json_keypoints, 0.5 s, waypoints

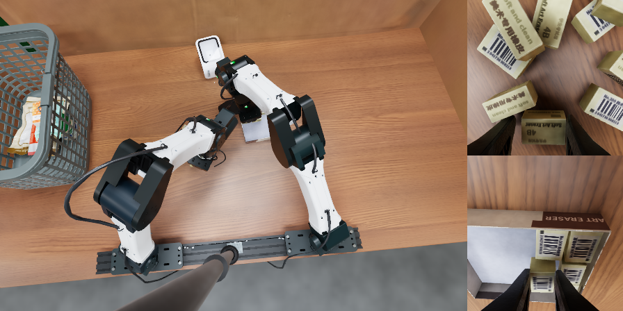R 414 -103 35, 0 -27 -96, 99 10 -3, 19. L 291 82 19, 11 24 -96, 89 -45 -1, 40. Camera 20 -10 824, 32 -2 -95, -9 -100 -1
{"right": {"points": [414.9, -70.3, 150.2, 395.0, -105.0, 35.4, 433.7, -100.9, 34.0]}, "left": {"points": [277.9, 53.3, 134.8, 317.8, 69.0, 18.9, 264.4, 95.7, 19.5]}}

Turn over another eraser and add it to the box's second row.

{"right": {"points": [419.8, -67.8, 150.4, 403.4, -101.3, 35.1, 437.9, -97.7, 34.3]}, "left": {"points": [277.9, 53.1, 135.1, 317.3, 68.9, 19.1, 264.8, 95.3, 19.7]}}
